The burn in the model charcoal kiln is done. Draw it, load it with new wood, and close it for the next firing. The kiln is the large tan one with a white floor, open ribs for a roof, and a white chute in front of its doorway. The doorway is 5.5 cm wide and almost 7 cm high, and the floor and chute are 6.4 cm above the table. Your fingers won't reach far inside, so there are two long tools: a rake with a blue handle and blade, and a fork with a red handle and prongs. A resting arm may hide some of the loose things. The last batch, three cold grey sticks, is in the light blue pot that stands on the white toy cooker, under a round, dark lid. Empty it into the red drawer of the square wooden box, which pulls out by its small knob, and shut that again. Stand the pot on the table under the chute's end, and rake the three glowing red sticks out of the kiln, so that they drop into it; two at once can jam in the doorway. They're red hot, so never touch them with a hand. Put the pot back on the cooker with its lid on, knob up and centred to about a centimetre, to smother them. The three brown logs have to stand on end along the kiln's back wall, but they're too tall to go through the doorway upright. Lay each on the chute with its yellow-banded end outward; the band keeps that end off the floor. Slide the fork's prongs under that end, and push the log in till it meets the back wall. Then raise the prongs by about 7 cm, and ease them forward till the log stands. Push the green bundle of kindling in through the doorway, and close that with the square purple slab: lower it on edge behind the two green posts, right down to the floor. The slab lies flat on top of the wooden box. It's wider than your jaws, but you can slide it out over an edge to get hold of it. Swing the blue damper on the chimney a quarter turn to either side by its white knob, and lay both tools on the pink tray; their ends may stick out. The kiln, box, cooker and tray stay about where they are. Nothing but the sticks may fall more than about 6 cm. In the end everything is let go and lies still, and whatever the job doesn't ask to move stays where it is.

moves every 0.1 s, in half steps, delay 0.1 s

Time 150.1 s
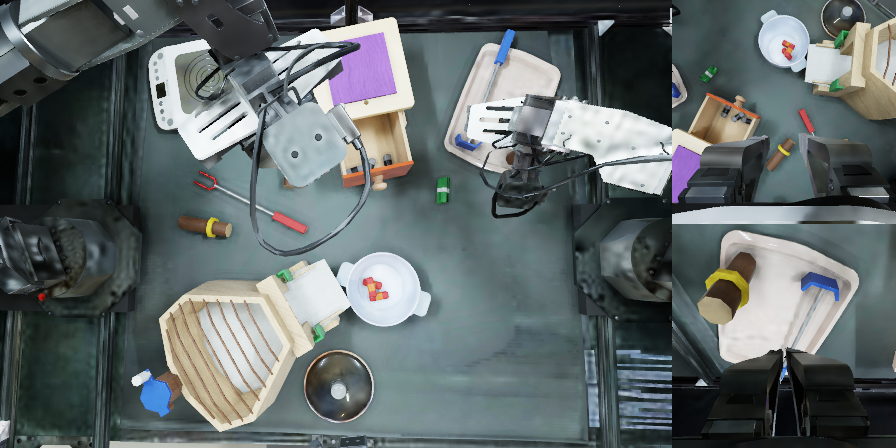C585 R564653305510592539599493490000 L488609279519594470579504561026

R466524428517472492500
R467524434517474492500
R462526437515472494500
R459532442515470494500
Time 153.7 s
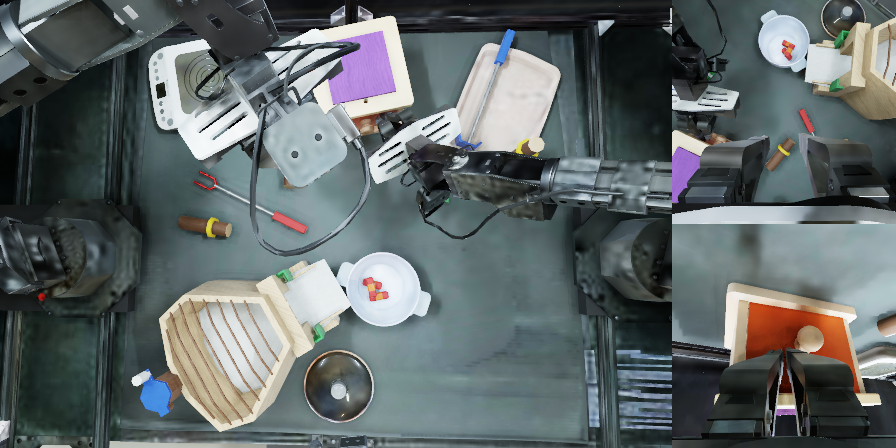C585 R515659308463574556586504551000 L488609279519594470579504561026

R515528511500502492500
R513528511500502492500
R513528511500502492500
R515528511498502492500
R515526511498502492500
R515528511500502492500
R515526511500502492500
R515526511500502492500
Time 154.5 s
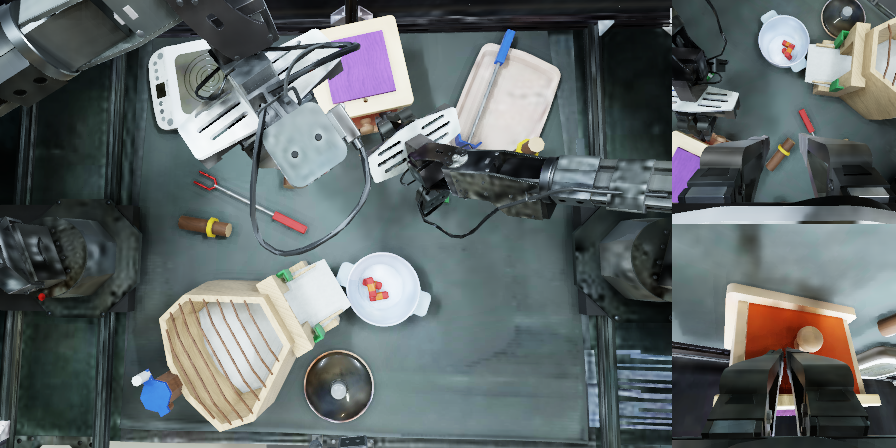C585 R515660309463574556586504551000 L488609279519594470579504561026

R515526511500502492500
R515526509501502494500
R515526509501502494500
R515528509500502492500
R516528508498500492500
R516528508498502492500
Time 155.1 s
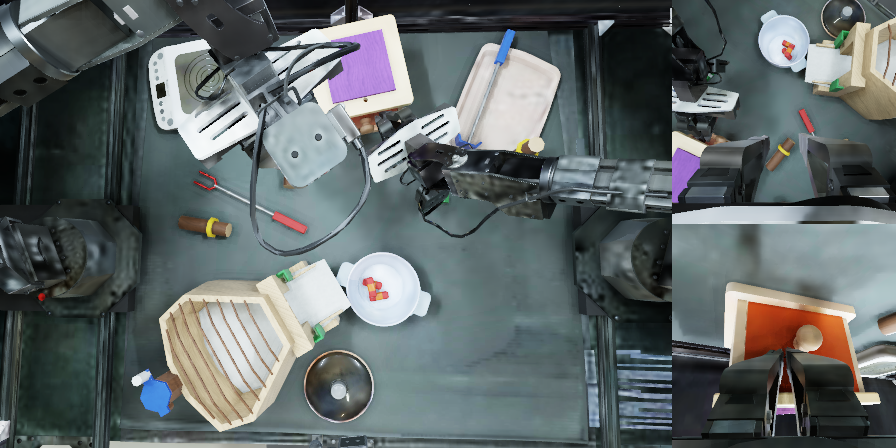C585 R515659309463574556586504551000 L488609279519594470579504561026

R519524493500502492500
R522520480500502492500
R537510458502504491500
R553502438502506493500
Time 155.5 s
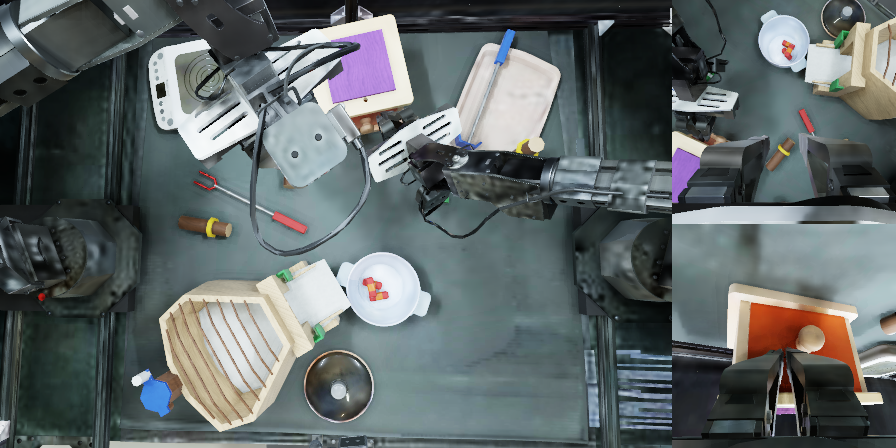C585 R516659308464574557587504549000 L488609279519594470579504561026

R544506444502504493500
R558508459504508493540 L505506495502498501500
R578506473506516492540 L511514493
R592502473509520494536 L515518486503496503500
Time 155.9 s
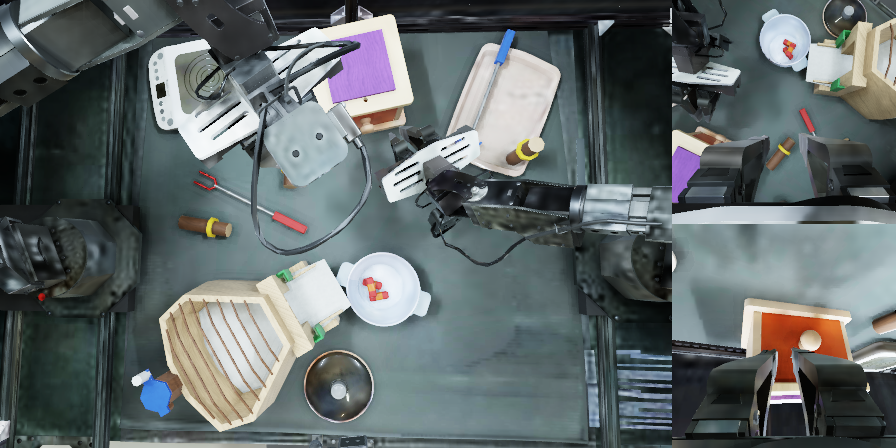C585 R523656301466572561590505544021 L488609279519594471578503562026

R567510479506512492516 L511516485
R567510479508510490500 L519530479501494506500
R577506479508514492500 L526540473502490508500
R590502474510518491500 L533548467504488509500
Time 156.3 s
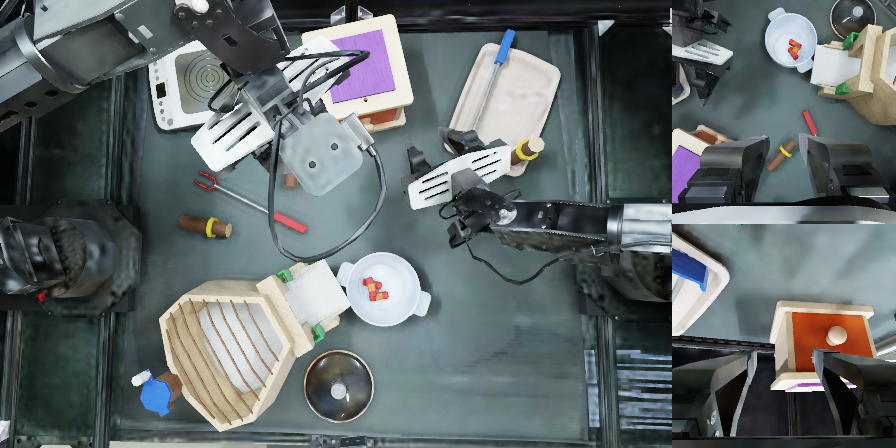C585 R535652297473569567594504533046 L491612278519595474574503567026

R565508480508512492500 L524534473504494507500
R567510481508512490500 L528540470504492507500
R579508478508516492500 L534550469505486511500
R591502476510520491500 L544558460507484513500
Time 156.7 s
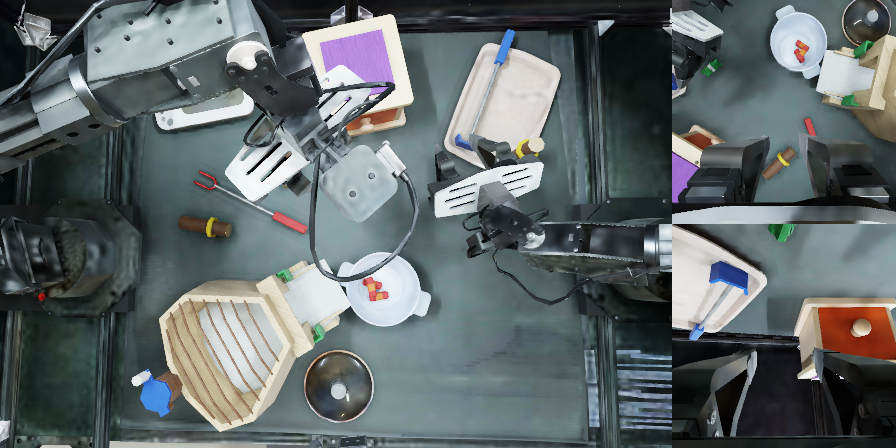C585 R544649295478566572597505525046 L495617274517596477570505572026

R566506482508512490500 L531540468506492507500
R568508483508512490500 L533536467505492505500
R580506482508516492500 L538542470506486507500
R593500477512520491500 L547552464509482510500
